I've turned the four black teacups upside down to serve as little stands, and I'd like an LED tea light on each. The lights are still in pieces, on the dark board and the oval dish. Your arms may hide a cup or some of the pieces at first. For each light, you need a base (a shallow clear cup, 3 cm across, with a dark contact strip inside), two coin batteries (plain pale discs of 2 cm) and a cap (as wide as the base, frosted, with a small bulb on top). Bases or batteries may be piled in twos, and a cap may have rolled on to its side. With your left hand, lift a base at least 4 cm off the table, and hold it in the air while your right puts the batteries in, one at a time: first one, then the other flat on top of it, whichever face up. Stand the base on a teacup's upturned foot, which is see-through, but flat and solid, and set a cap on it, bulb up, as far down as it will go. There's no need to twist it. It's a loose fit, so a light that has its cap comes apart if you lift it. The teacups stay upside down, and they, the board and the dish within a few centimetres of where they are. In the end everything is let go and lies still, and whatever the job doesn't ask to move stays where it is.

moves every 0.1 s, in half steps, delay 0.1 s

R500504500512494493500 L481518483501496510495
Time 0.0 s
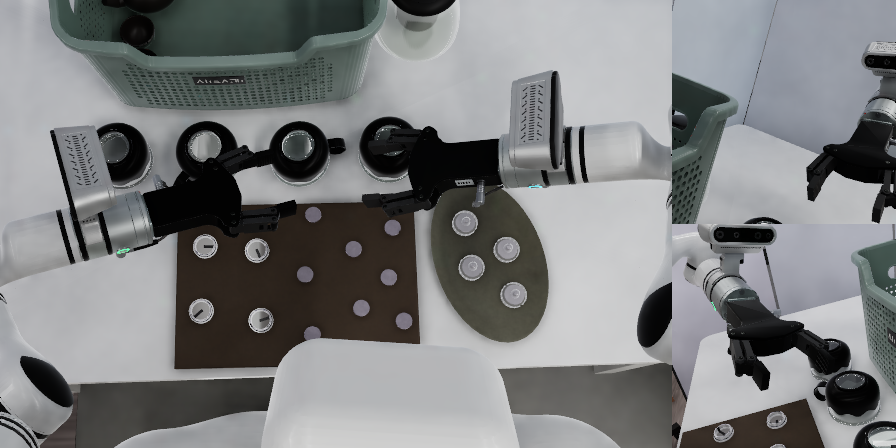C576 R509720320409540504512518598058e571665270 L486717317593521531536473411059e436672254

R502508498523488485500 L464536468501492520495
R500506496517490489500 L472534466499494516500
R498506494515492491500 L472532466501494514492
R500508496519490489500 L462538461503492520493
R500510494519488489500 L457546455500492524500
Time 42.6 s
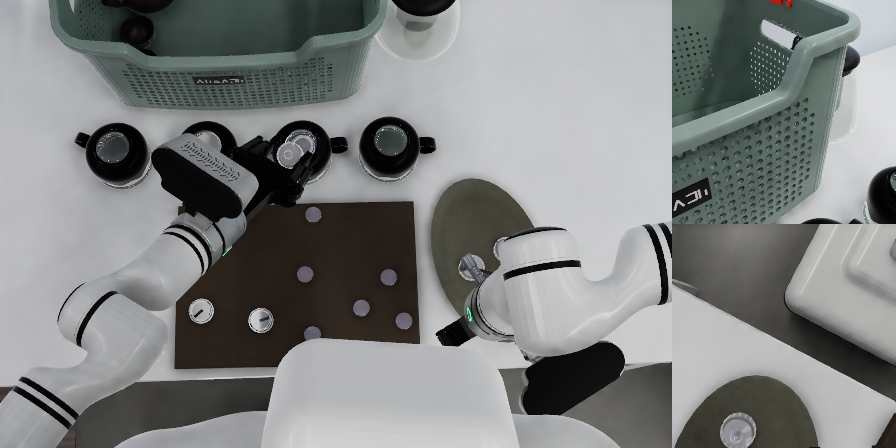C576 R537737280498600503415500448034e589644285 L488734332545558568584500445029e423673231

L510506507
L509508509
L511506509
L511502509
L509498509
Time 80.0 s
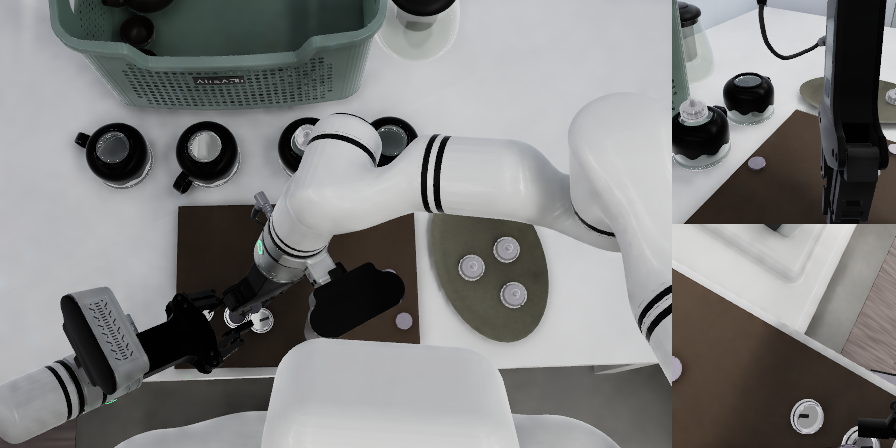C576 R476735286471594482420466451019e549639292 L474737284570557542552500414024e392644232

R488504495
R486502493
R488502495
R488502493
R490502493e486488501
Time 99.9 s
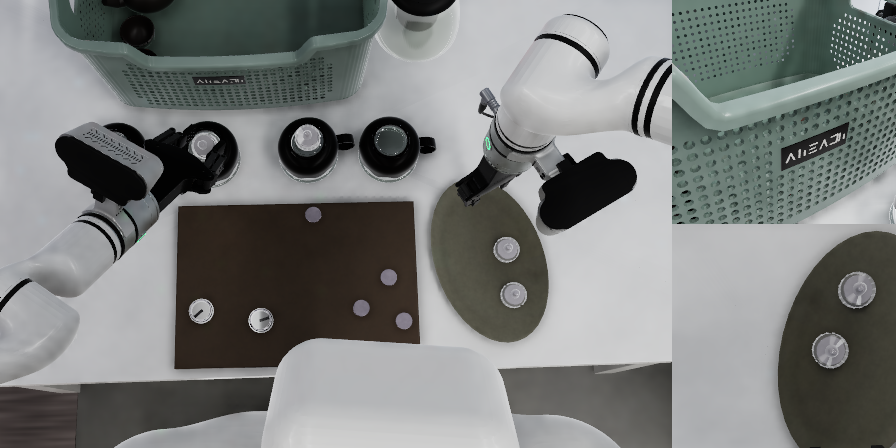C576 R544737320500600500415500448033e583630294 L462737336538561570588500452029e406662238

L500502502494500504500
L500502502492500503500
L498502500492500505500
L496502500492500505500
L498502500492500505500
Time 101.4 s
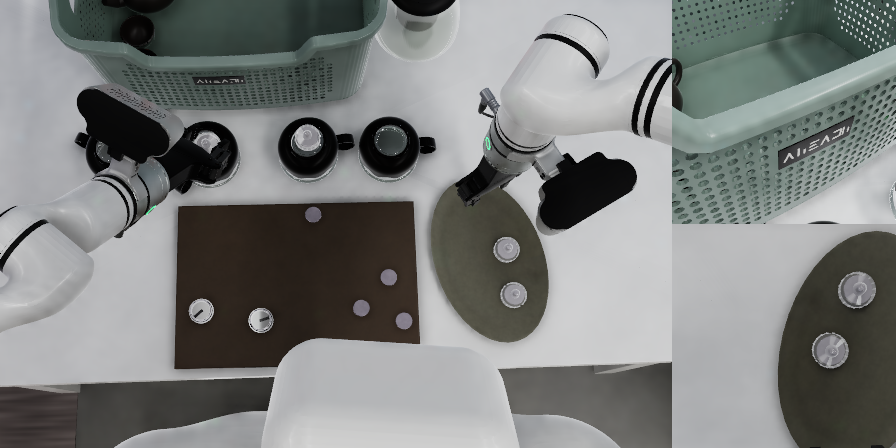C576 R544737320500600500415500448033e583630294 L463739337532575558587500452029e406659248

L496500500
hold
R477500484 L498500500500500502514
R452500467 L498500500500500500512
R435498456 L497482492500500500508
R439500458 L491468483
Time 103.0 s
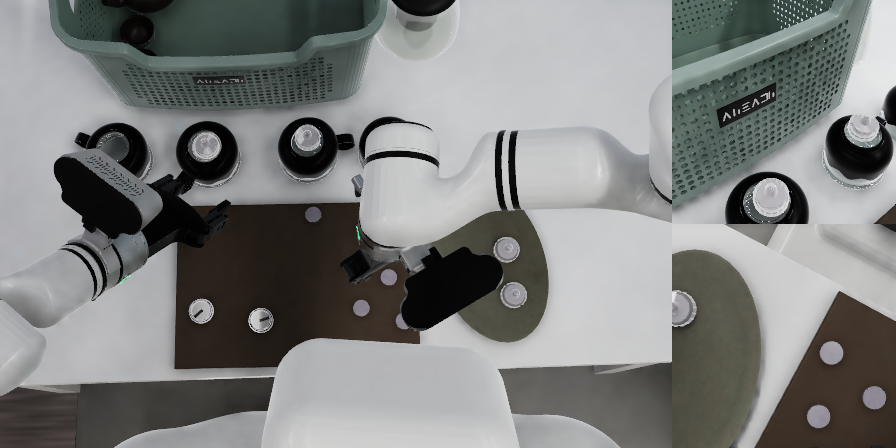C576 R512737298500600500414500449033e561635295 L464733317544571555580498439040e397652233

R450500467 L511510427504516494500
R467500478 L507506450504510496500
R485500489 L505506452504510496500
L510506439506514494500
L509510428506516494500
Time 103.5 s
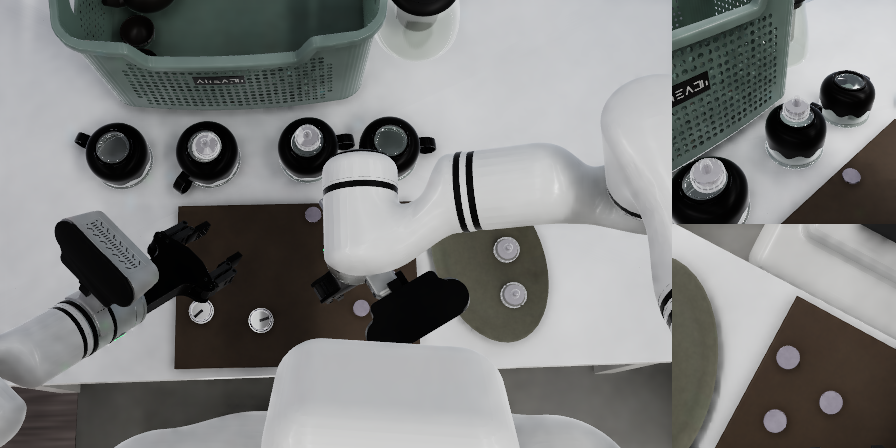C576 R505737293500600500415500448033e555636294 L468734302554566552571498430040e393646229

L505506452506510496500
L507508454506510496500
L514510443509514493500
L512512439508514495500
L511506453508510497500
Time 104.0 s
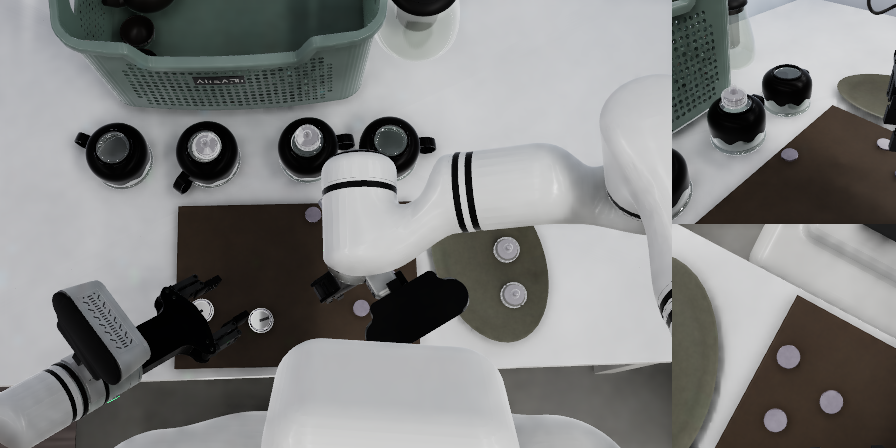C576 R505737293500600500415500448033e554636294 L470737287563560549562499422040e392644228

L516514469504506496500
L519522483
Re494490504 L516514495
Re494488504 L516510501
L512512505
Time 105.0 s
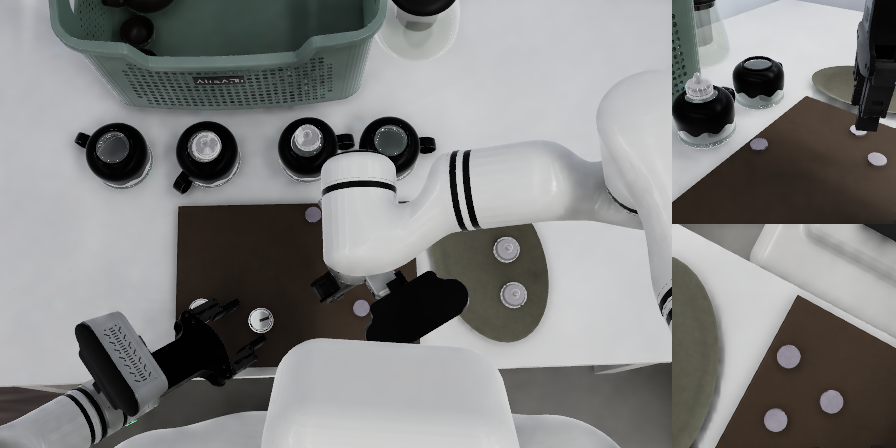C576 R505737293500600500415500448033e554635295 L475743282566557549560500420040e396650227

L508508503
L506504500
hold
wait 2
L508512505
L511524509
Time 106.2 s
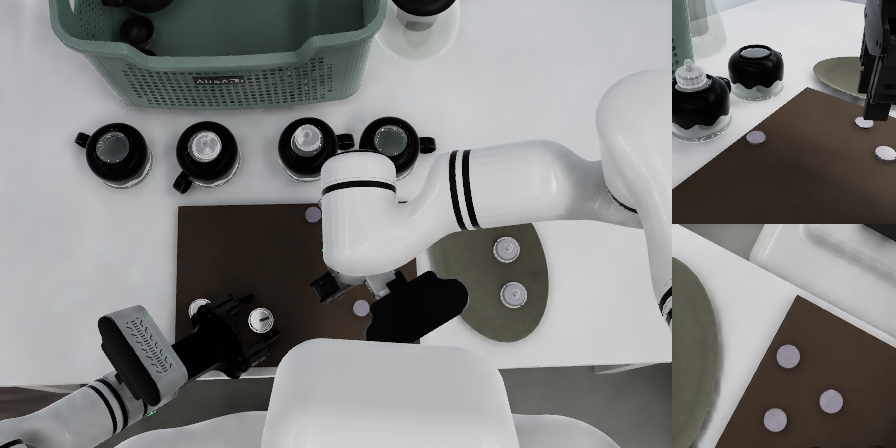C576 R505737293500600500415500448033e554635295 L478749284566558549560500420040e400656228

L504502500500502500477
L502500500502502500486e502502494
L502498500500500500494
L502500498500500500494
L502498500500500500494
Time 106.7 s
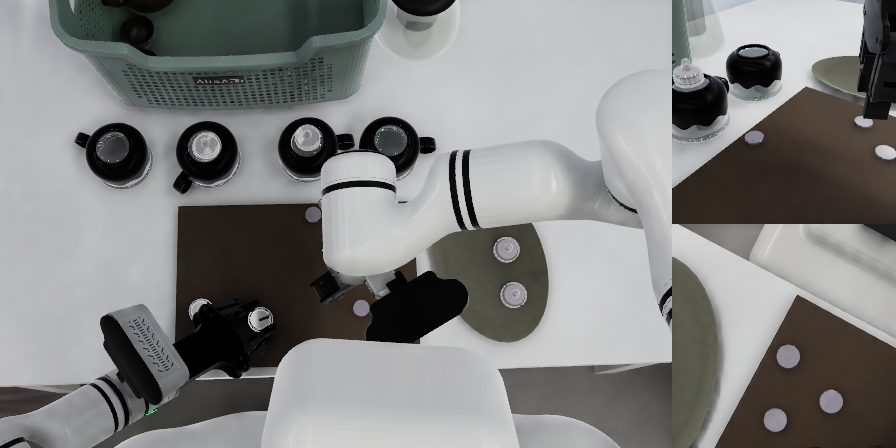C576 R505737293500600500415500448033e554635294 L479749285566557548559500419023e401656228

R507524488 L502482502500500500504
R514550477 L504462506
R514556471 L513458523500504500500
R508546476 L520470533500506502500
R505534484 L522476536502506500500
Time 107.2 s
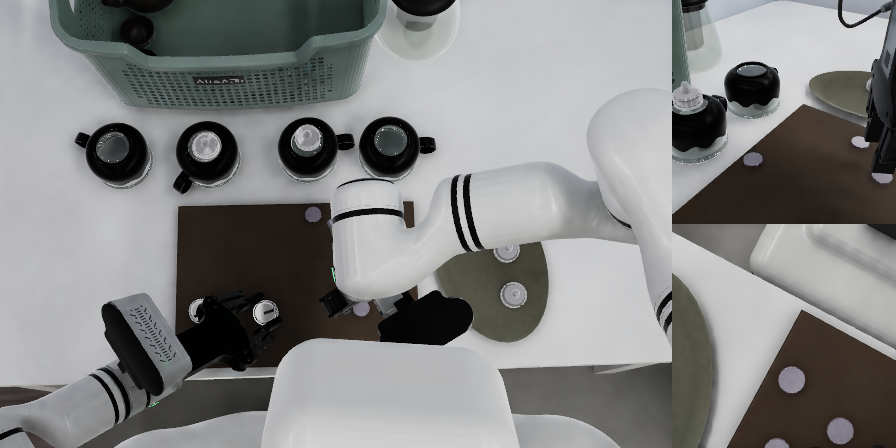C576 R507744290500600500415500448033e554639293 L481744286567557547558499419023e398654228

R503522490 L518482527500506500500
R500514496 L514486525
R500510498e503520490 L515488523502504500500
R500508498e503520488 L511490519
R502508496 L509492515500504500500
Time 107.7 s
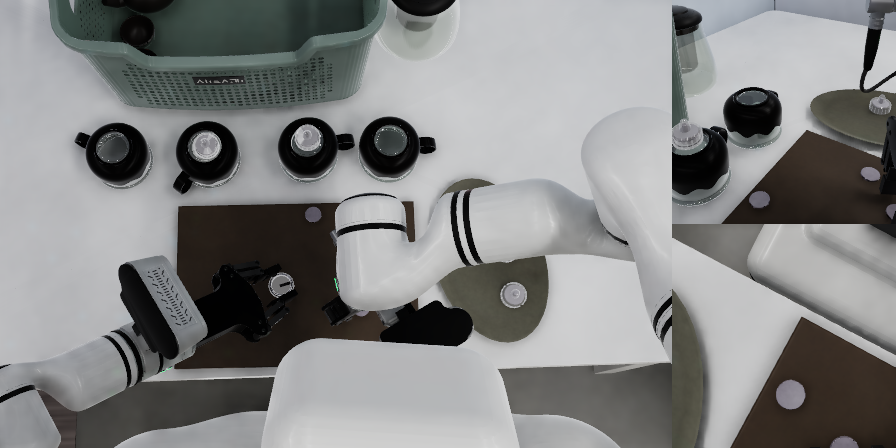C576 R507749288500600500415500448033e555643291 L486739293569557545554500416023e398653236

R500506496 L509492513
R500506498 L505494510
R500506498 L505496508
R500506498 L507494511500502500500
R500506498 L509492513
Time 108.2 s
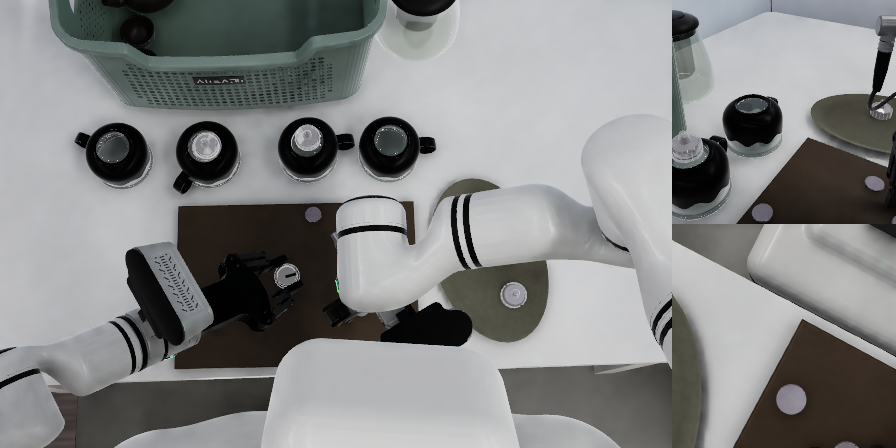C576 R507751288500600500414500448033e555644290 L488738296570557543553500415023e398652240

R500504498 L504494506
hold
hold
hold
hold
R502506500500498498489
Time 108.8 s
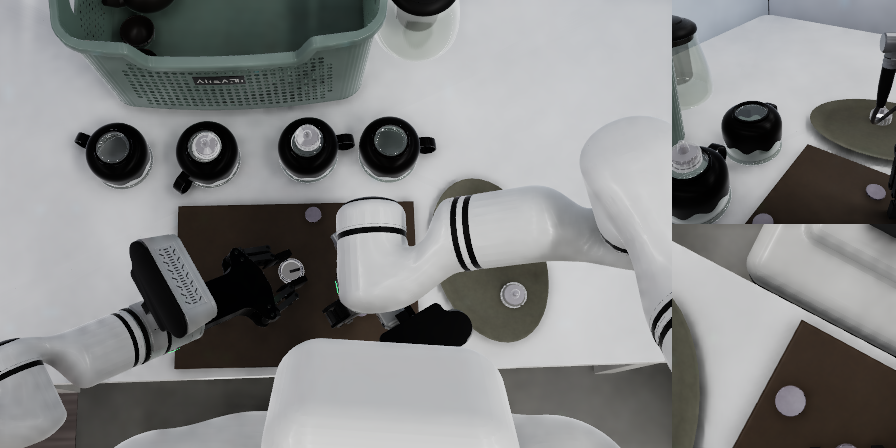C576 R507751288500600500414500448033e555645290 L489737297570557542552500414023e398652242

R502508500500498498489
R500506498500500500483
R506504502500500498489
R508504505500500498493
R508504505502502498494
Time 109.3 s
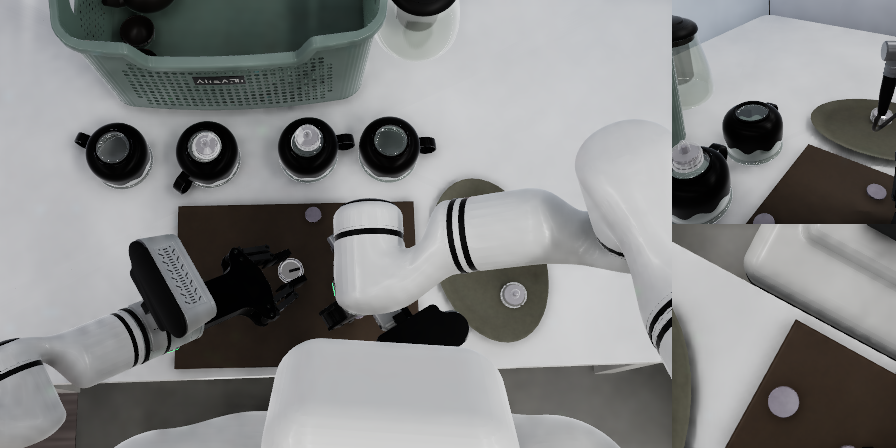C576 R506752287499600500415499447019e554645290 L488737297570557542552500415023e398652241

R508504505502502498494
R506476506500500498504
R503450510500500500500
R482426535493500516500
R470418558484500525500
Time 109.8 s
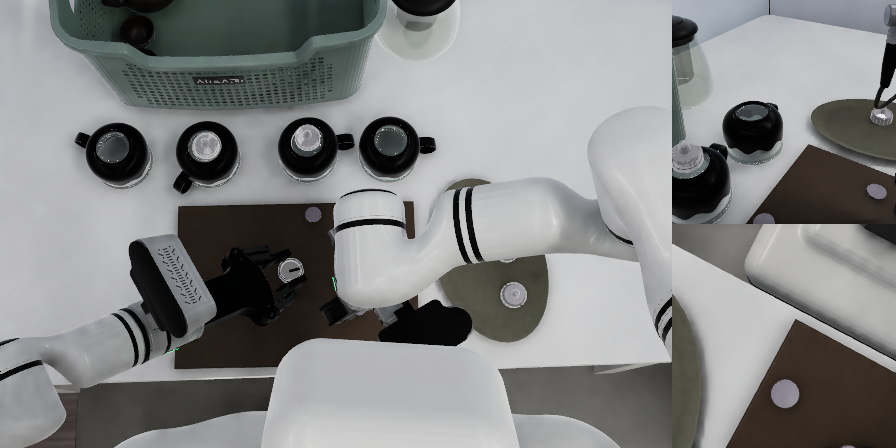C576 R506745288497600498415497447019e556642291 L488737297570557543552500415023e398652241

R467438570486504525500
R464466560487504521500
R465480546487502517500e494508496
R463494514493504510500
R465508482
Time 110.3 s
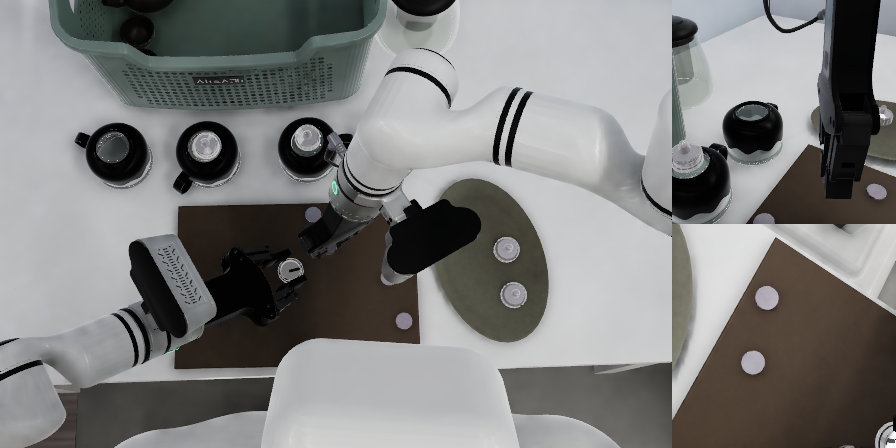C576 R497734303479597488417475449019e561638294 L488737297570557543552500415023e398652241

R465510478
R473508488
R483506491
R486502493
R486502493
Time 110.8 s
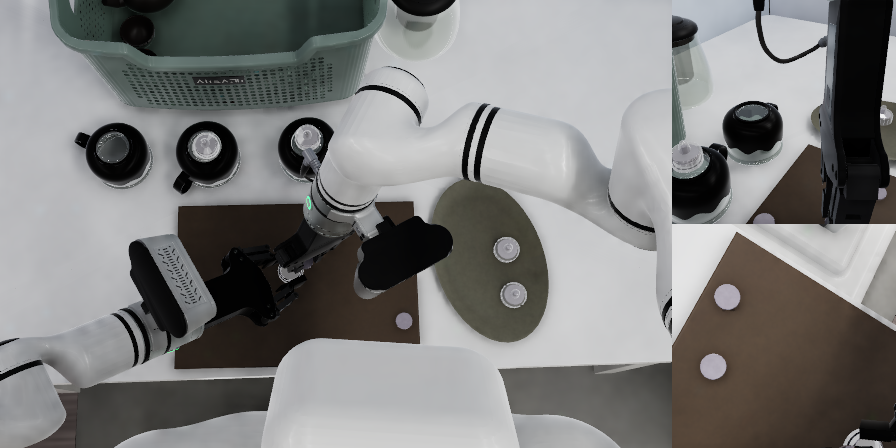C576 R491736299478597487417474450019e556640293 L488737297570557543552500415023e398652241

R486502493
R488502493
R488500495
R486500493
R488500495
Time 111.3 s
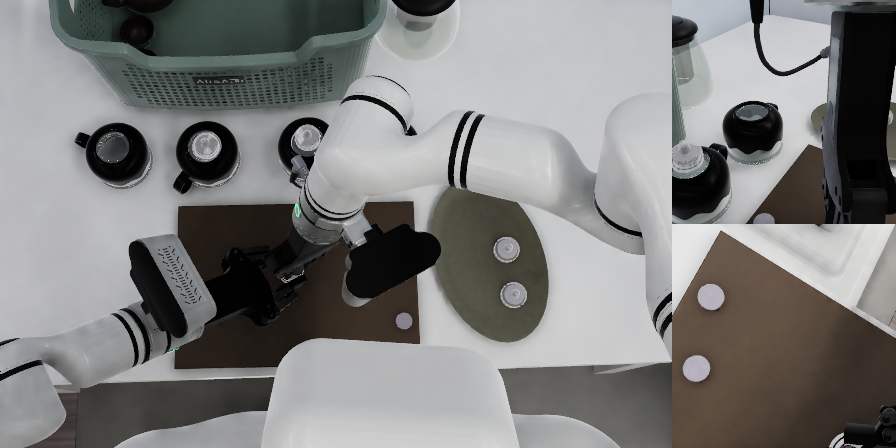C576 R488737297478597487417474450019e554640292 L488737297570557543552500415023e398652241

R494500498e490488503
Re494488506
R498496502
hold
hold
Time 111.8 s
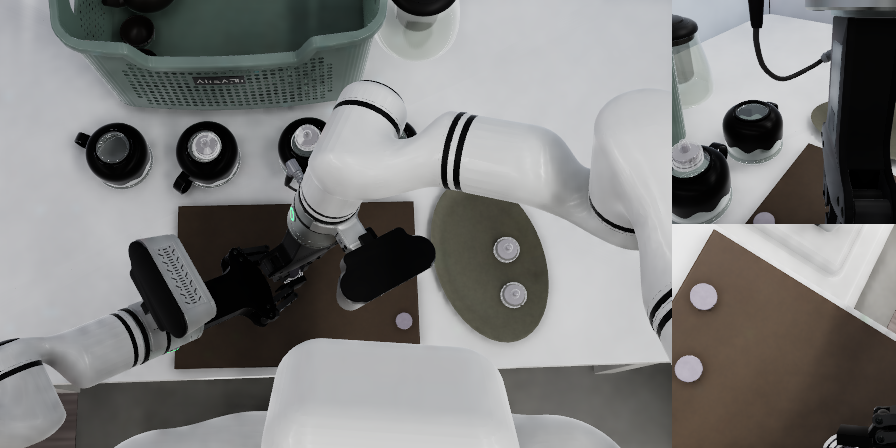C576 R487737297478597487418474450019e553639292 L488737297570557542552500415023e398652241

hold
hold
R500500500500500500514
R500500500500500500508
hold
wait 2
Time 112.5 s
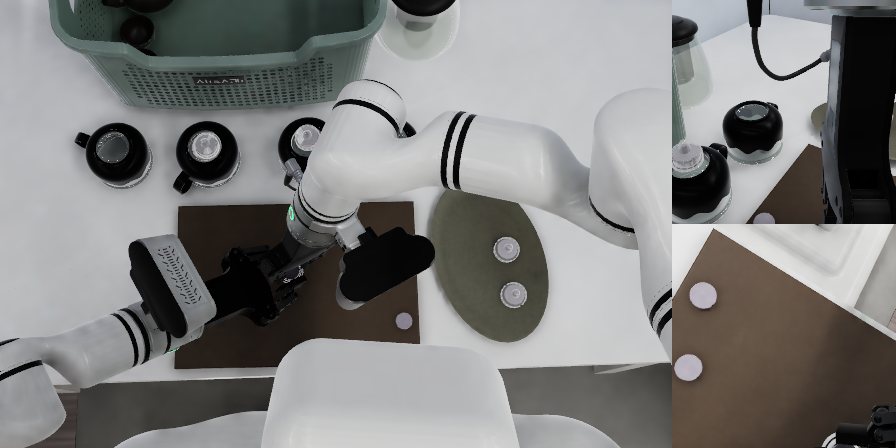C576 R487737297478597487417474450027e553639293 L488737297570557543552500415023e398652241

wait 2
R517480511
R537458522
R548464527
R549476519502502496500
R556506504505500490500
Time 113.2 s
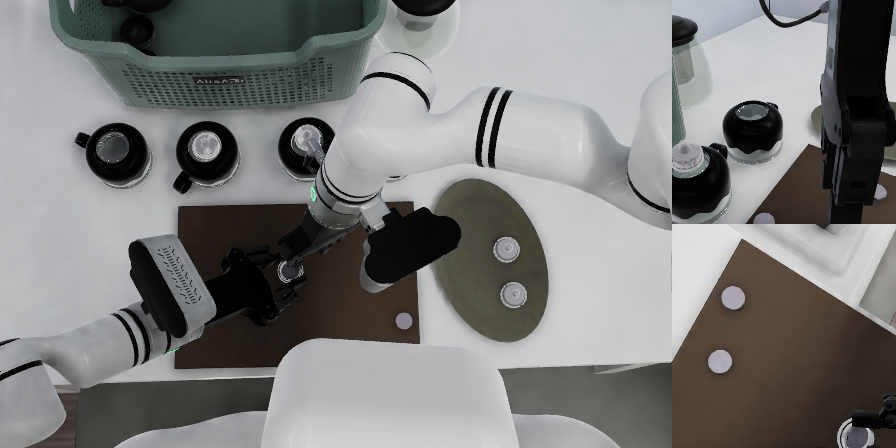C576 R493730300478597487418475449027e559636295 L488737297570557543552500415023e398652241

R562530496509500485500
R565540490509500483500
R541524493507500490500
R536530494507500490506
R543546493509500487506
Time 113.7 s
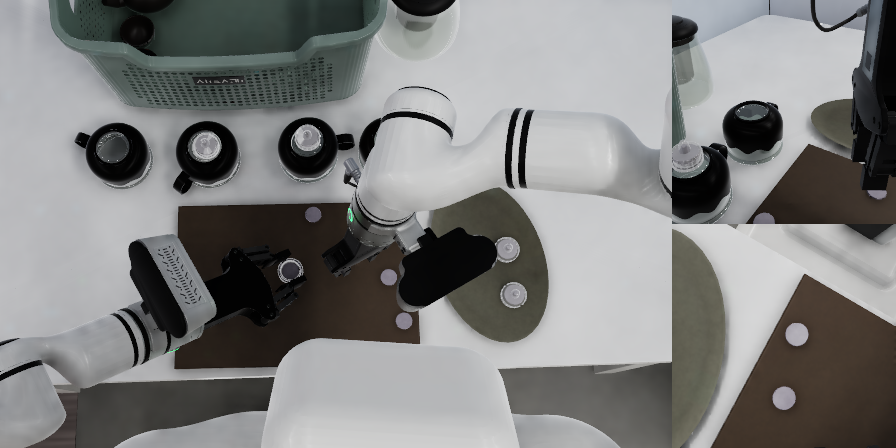C576 R506736299489599494415488449028e564636295 L488737297570557543552500415023e398652241

R545550489507498486500
R531548488507498490500e497534484
R529550490507500490500e493540480
R519544489503500492500
R506534494
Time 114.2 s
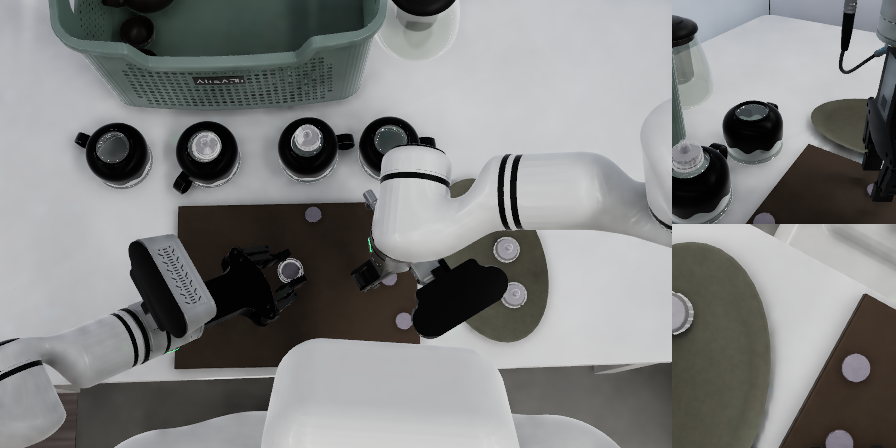C576 R516748297500600500415500448032e563642292 L488737297570557543552500415023e398652241

R498522498500498500490
R500514496500500500490
R500506498500500500483
R502504498500500500489
R502502500500500500493
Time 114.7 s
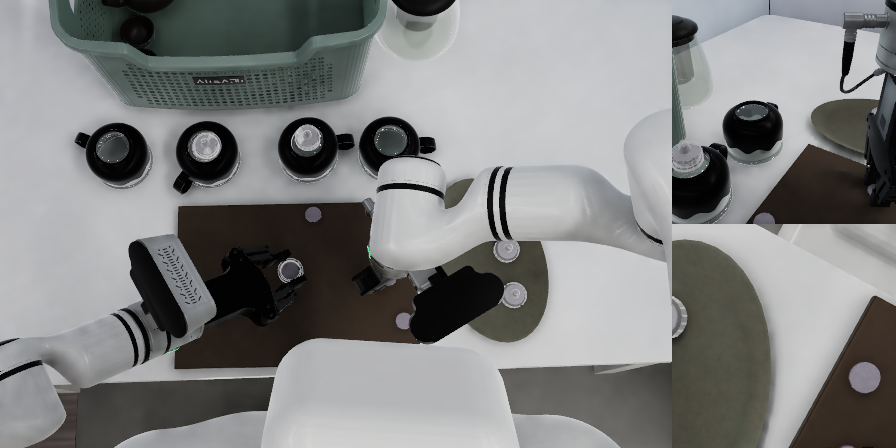C576 R516752297500600501415501448019e562644291 L488737297570557543552500415023e398652241

R502502498500500500494
R502502498498500500494
R498480500498500500504
R494458502
R463444514493500514500e515482509
R440442524486500525500e522488507
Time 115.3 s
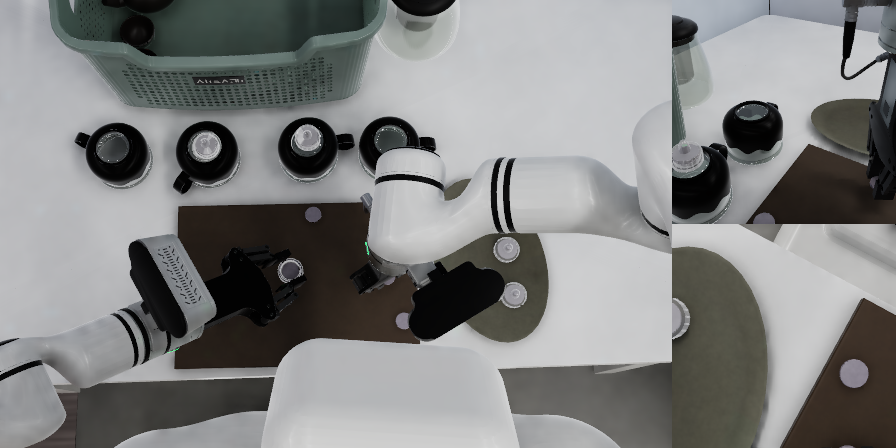C576 R513746297498600499415498447019e562642292 L488737297570557543552500415023e398652241

R434444528482504529500
R430444525480502531500
R439464512487502521500
R454486499493502510500
R459500483
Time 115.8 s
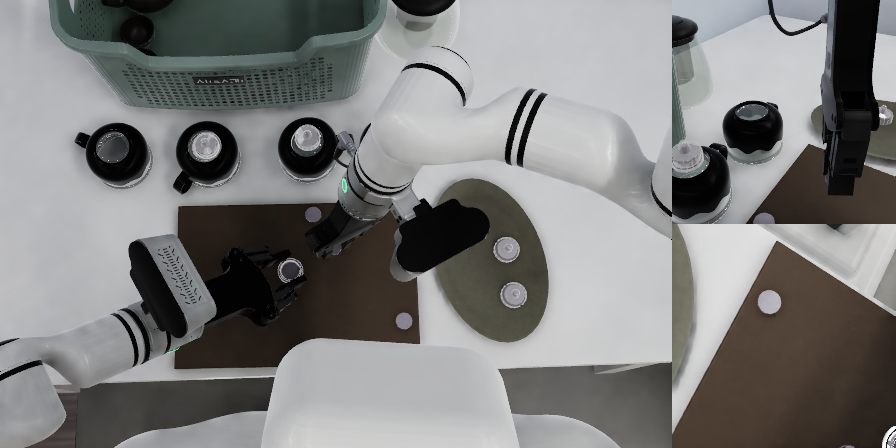C576 R498734302477596486418473450019e563640293 L488737297570557543552500415023e398652241

R465506482
R471508482
R479508487
R487504491
R488504493
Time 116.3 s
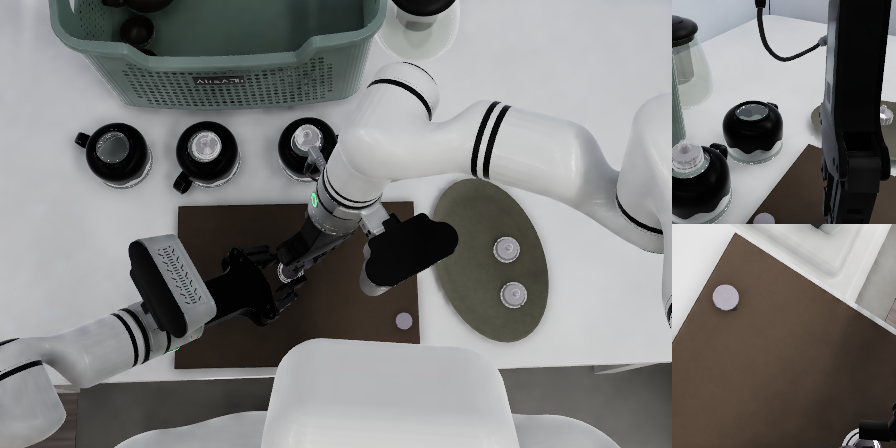C576 R491736299475596485418471450019e558641292 L488737297570557543552500415023e398652241

R488502495
R486502493
R488502493
R488502493
R488502493
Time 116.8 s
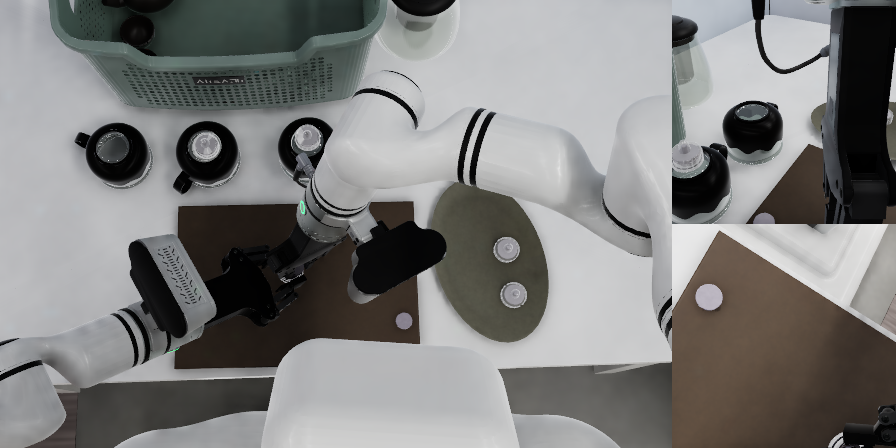C576 R488736297476596485418471450019e556641292 L488737297570557543552500415023e398652241

R492502495
hold
hold
hold
R500500500500500500514
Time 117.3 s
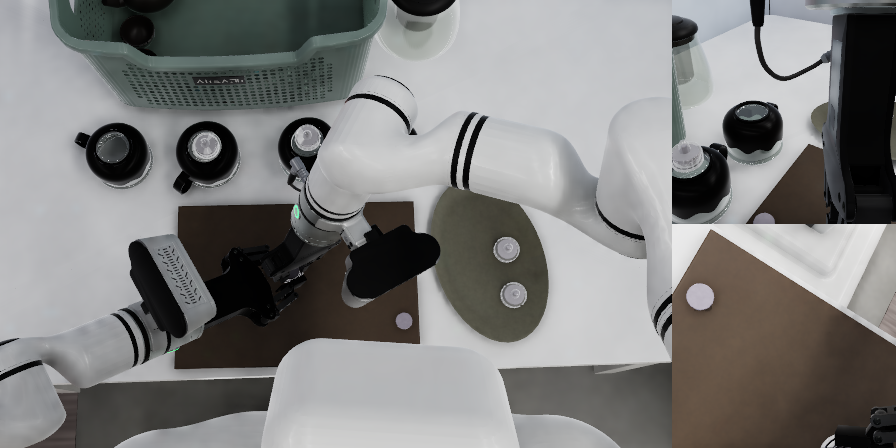C576 R487736296475596485418471450019e555642292 L488737297570557543552500415023e398652241

R500500500500500500508
R500500500500500500505
hold
hold
hold
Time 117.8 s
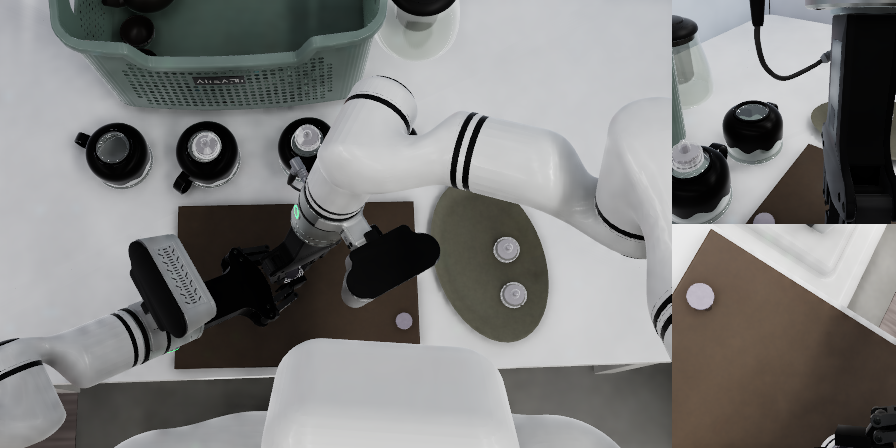C576 R487736296476596485418471450027e555641292 L488737297570557543552500415023e398652241

R519480511
R537458522
R538458525 L473500510500496500500
R529468514 L445498518500492502500
R514474501504502496500 L424500521500490504500
R504474496509502493500 L424498521500490502500
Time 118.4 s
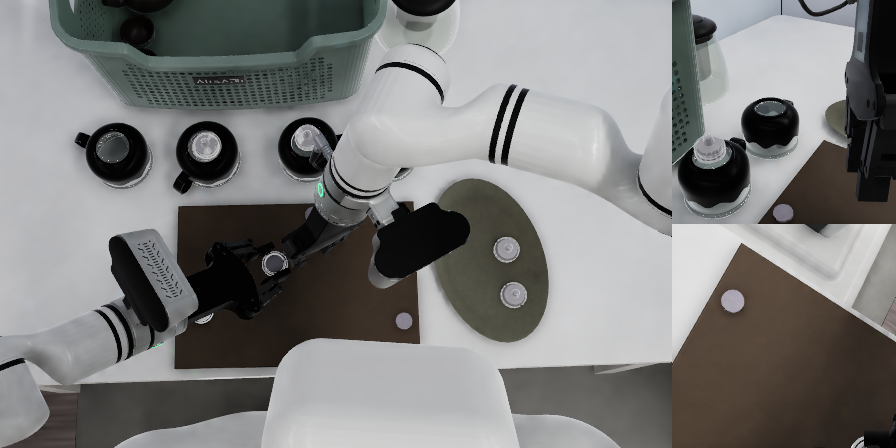C576 R493728300476596486418472450027e561637294 L482736300569557545555500416023e396649241

R496474496512498493500 L429500519498490502500
R496498528515498491500 L433498520498492502500
R494522556517500489500 L435496520500492502500
R492530566519502489500 L433498520500490504500
R489520539512498493500 L451500511500494502500
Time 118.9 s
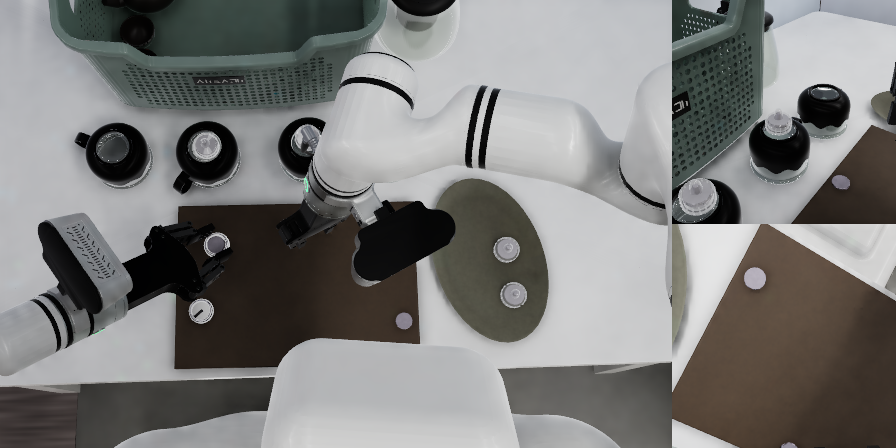C576 R493728305483599496415484449027e556634295 L467735304565558549561500421023e392643242

R491524540512498493507 L449500513500494502500
R493534552517500489507 L441498516500492500500e493488489
R492538558519500487500 L430496521500490502500e493488488
R492522530511498493500 L453502509500494504500
R494508504 L453500511500494502500
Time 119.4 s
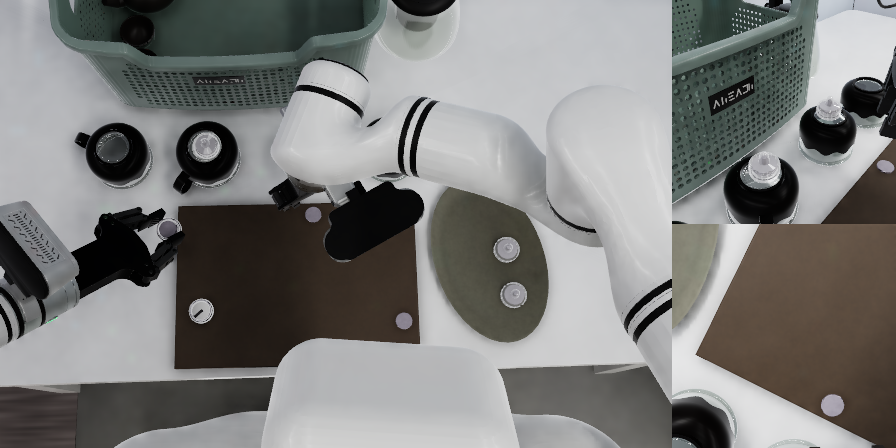C576 R492735319493599511414499449033e544635292 L453734309561558554567499425023e390639241

L439496516500492500500
L427498519500490502500
L430496521502490500500
L431496519502490500500
L437498518500492500500
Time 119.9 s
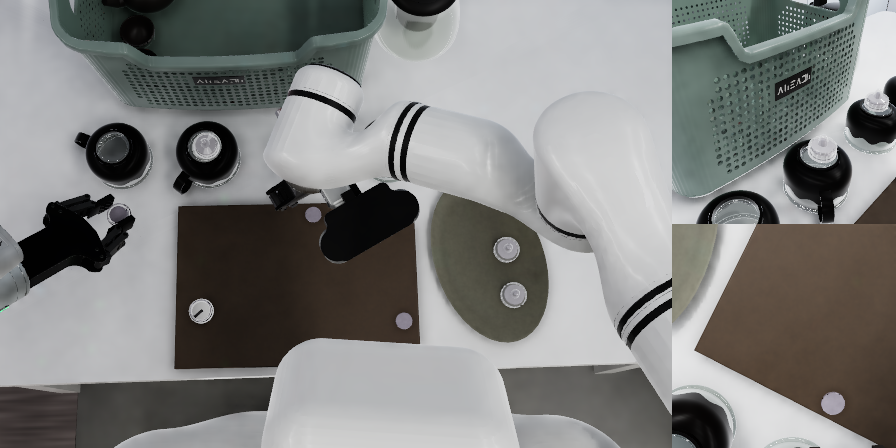C576 R491736320494599512414501448033e542636291 L437733314556558559572500431023e390637241

L461498511
Re500488504 L469498510502496502500e500504494
Re500486506 L469498508500494500500e501506492
R498496504 L466502506
L474502506500498500500
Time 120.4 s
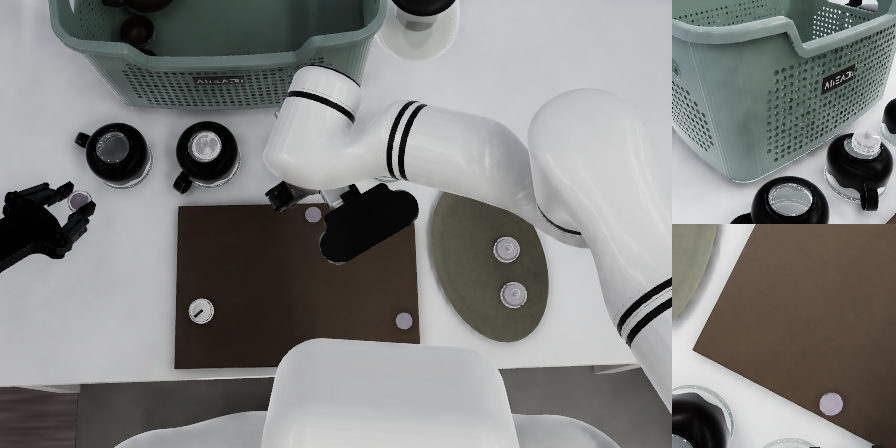C576 R491736320493599512415500448033e542634291 L426732317553558562576500435023e390638242

L482500505
L488502503500498500500
L488502503
L488500503
L488500503500498500500
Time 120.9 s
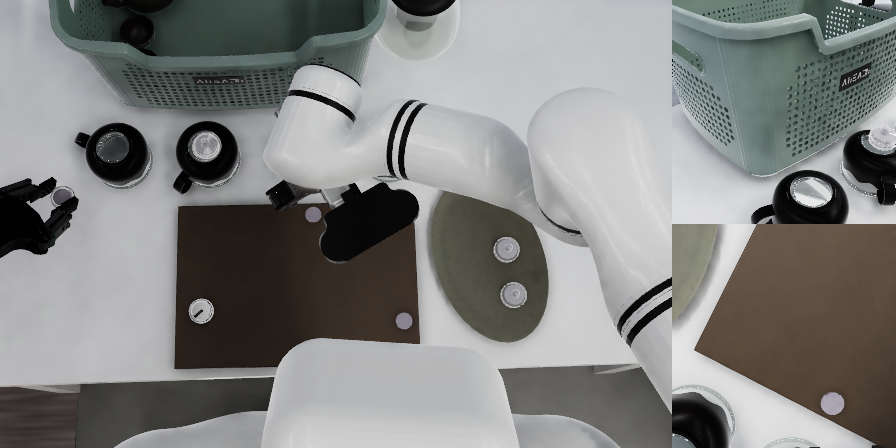C576 R491736320493599512415501448033e542634291 L422732318552557563577500436023e390638242

L490502503
L492502501
L494500500
Re500490504 L498502498
Re500490504 L500502500
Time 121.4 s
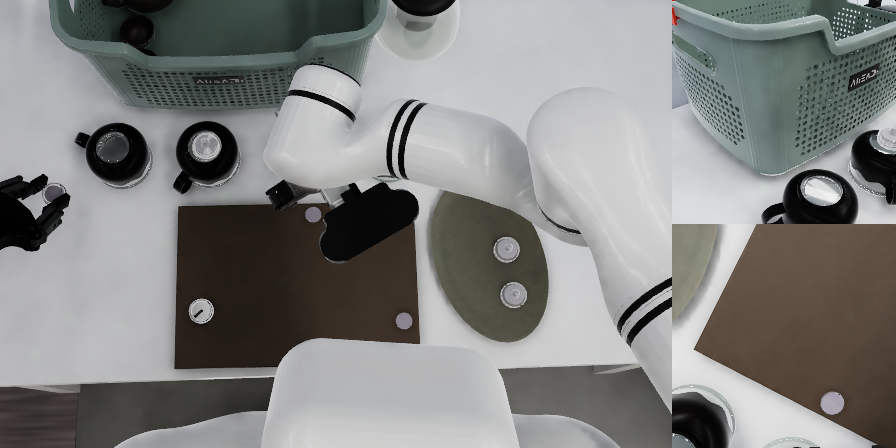C576 R491736320493599512415501448033e542634291 L420732319552557564577500437023e390639243

hold
hold
hold
hold
hold
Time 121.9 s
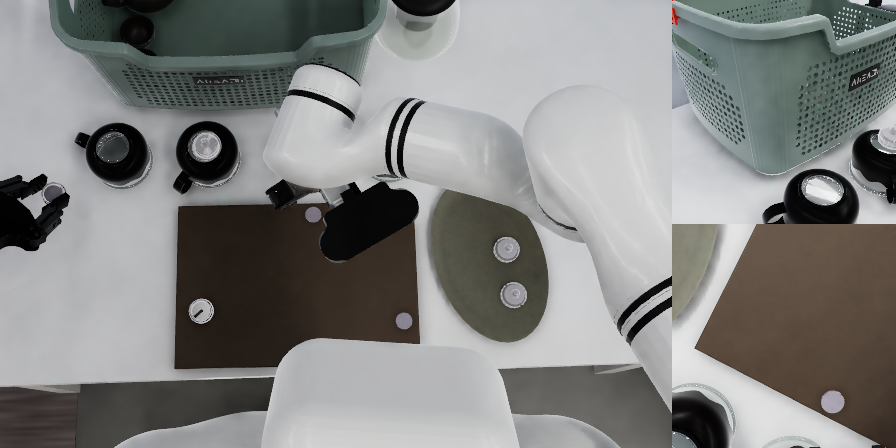C576 R491736320494599512415501448033e541633292 L420732319552557564578500437023e390639243

hold
hold
hold
L519504521
L537508545
L534504538
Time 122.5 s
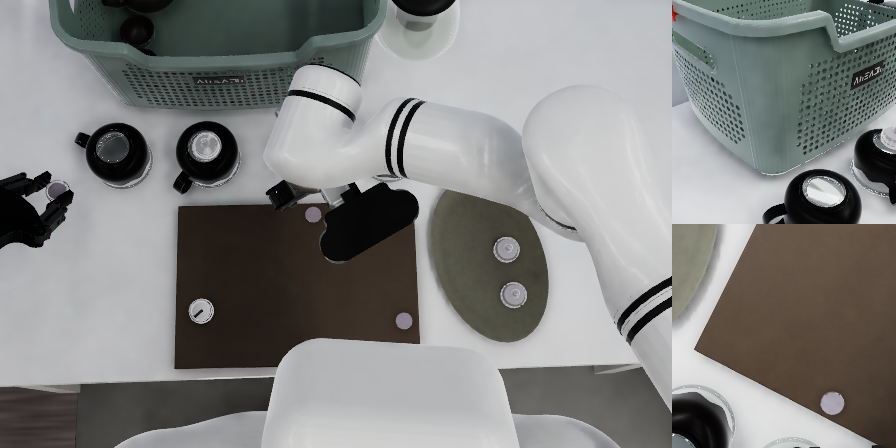C576 R491736320493599512415501448033e541633292 L422733321552558563578500437023e391639244

L528504536
L526506538
L531504540
L520504527
L513508521
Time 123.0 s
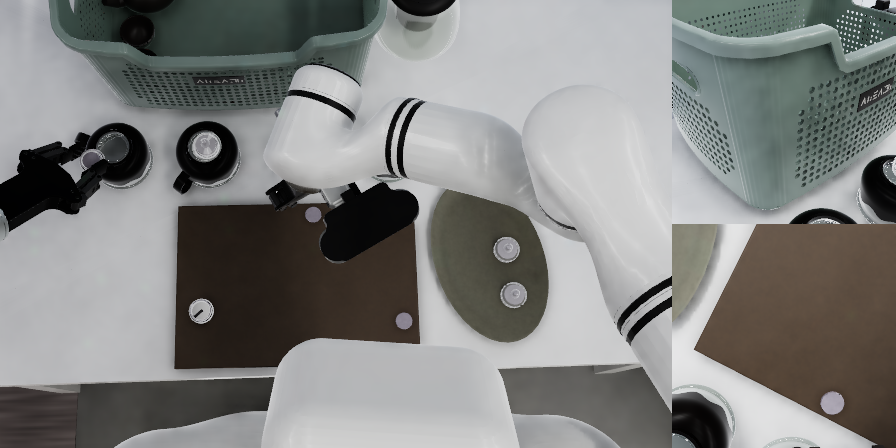C576 R491736320493599512415501448033e541633292 L430734330552557563577500436023e394642250

L509512517
L509510515
L507510509
L504510506
L504512506
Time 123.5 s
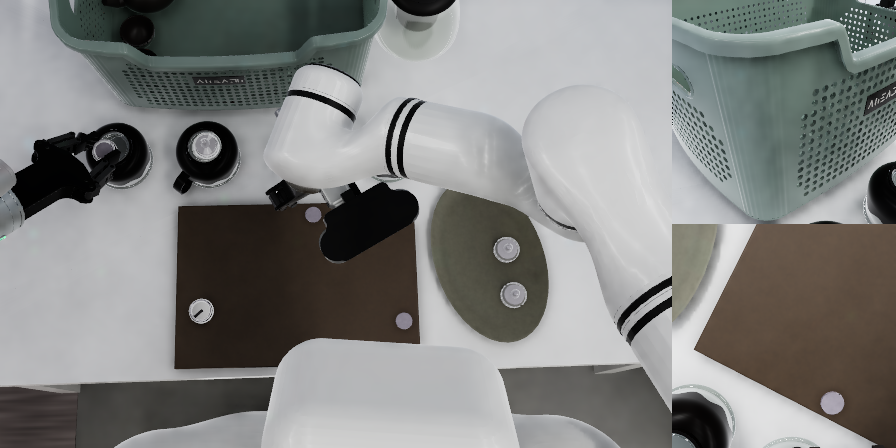C576 R491736320493599512415501448033e541633292 L432737334552557563577500437023e396644253

L502508504
L502508502
L500508504
L502510504
L502506502
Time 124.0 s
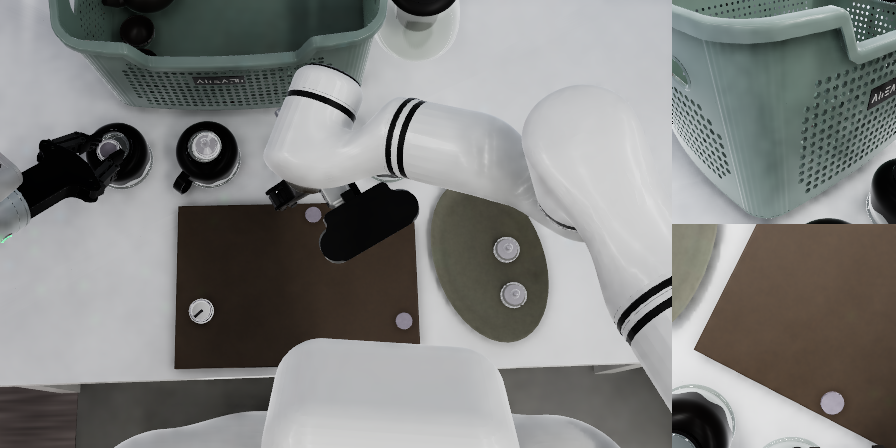C576 R491736320493599512415501448033e541633292 L433739335552557563577500437023e398647254

L500506498
L498506498
L498506498
L498506498
L498506498
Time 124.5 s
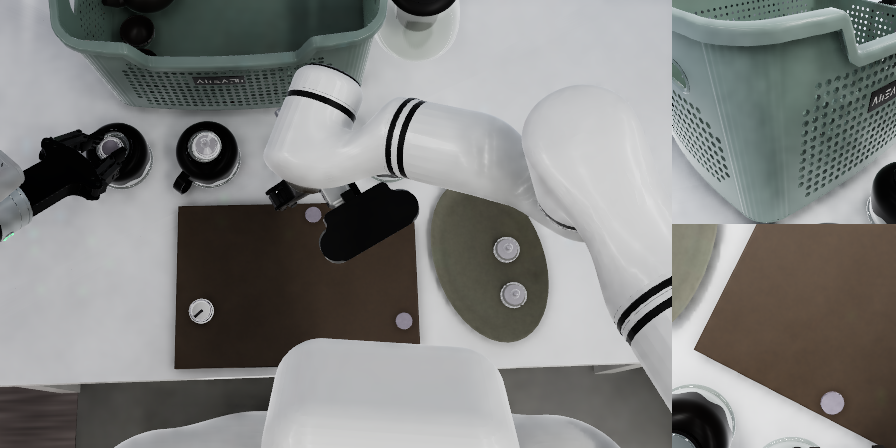C576 R491736320493599512415501448033e542633292 L433739335552557564577500437023e399647255

L498506498
L496506498
R530496500 L498502498
R560492502 L500498500
R560494508
R559492510 L496498500500498502515
R566492500 L496498502500498502516
R580490507 L494498502500498500511
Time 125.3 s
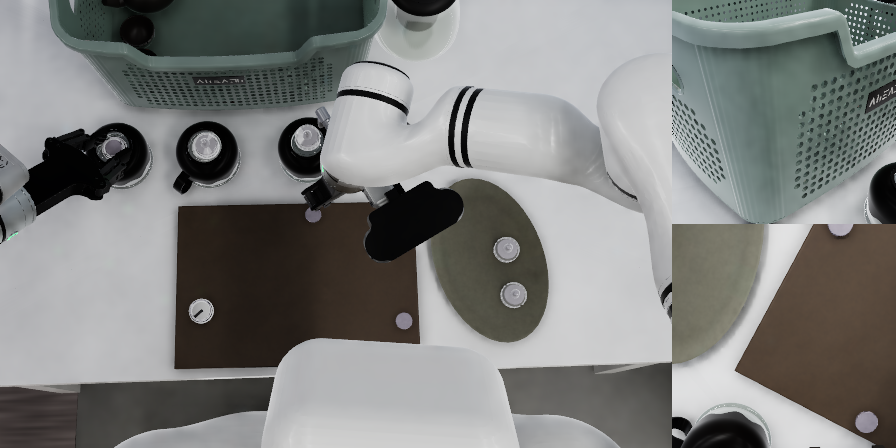C576 R503734319493599512415500447033e554630296 L434739335552557563577500437031e398646254

R556494508 L492498501
R556494506 L492488497
R564492500 L495476492
R580490505e581498493 L491470489
R556494506e559502492 L488480493
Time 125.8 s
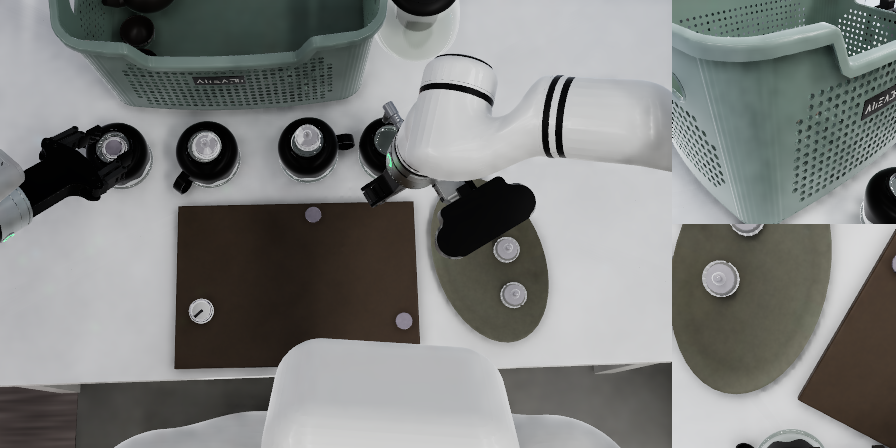C576 R517732320493599512415500448033e568627298 L434737334552557563578499437038e396644253

R558496502 L517490489500504504500
R564492498 L549496483497508508500
R580492503 L563496480495510508500
R558494502 L537498486498506506500
R556494502 L541500489500508506500
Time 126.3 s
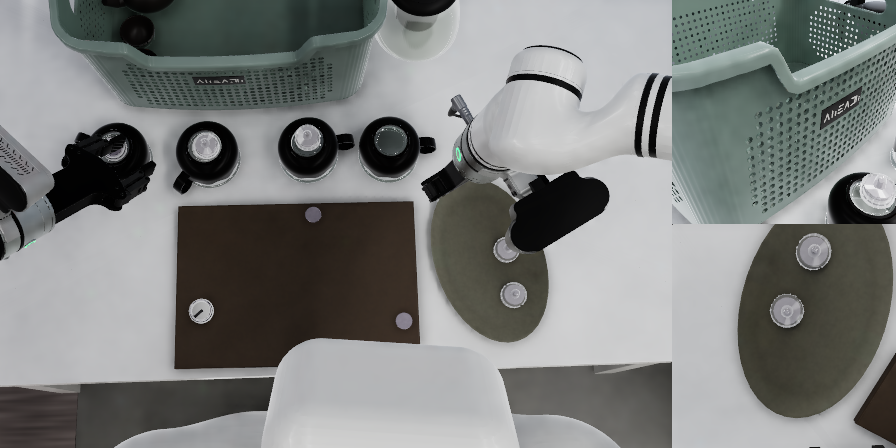C576 R534730321494599512415501448033e585625295 L443734330553561560574501433038e393639252

R562492498 L557502484498510506500
R578492501 L574500479496512506500
R554494500e548498475 L551500487498508506500
R550494499e544500475 L551500487498510504500
R558494496 L559502484498512506500
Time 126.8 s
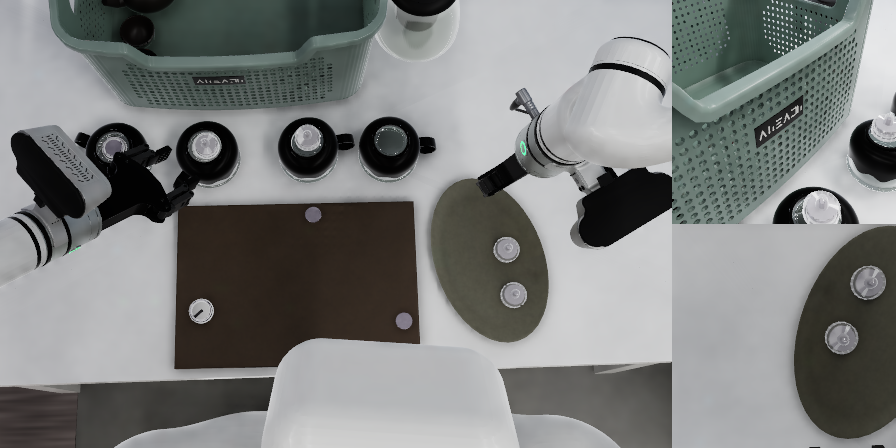C576 R548728321493599512415501448033e596622290 L456735326554565554569503428038e394639253

R570494499 L576500479498514506500
R546494499 L553502485498510504500
R520498497 L553500487498510504500
L561504482496512506500
L580500479496514504500
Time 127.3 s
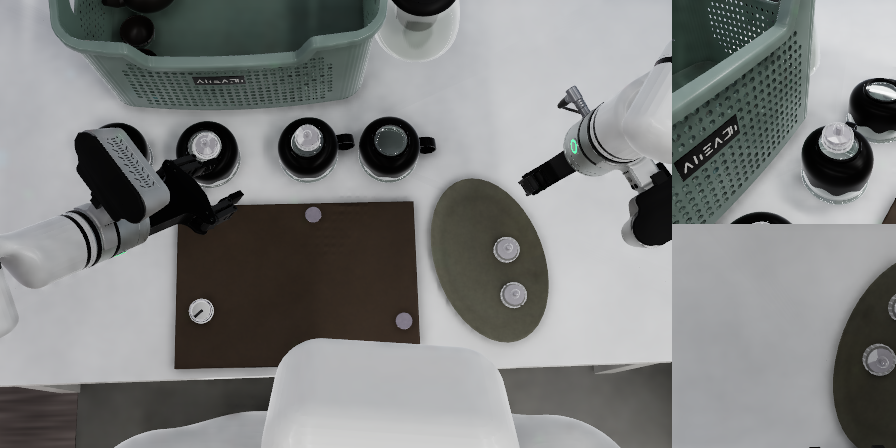C576 R559726321494599512414501448033e603620286 L468736323554569548562505422038e396640257

L553500485498510504500
L553500485498510504500
L561504482498512504500
L580500477498514502500
L555500484498510502500
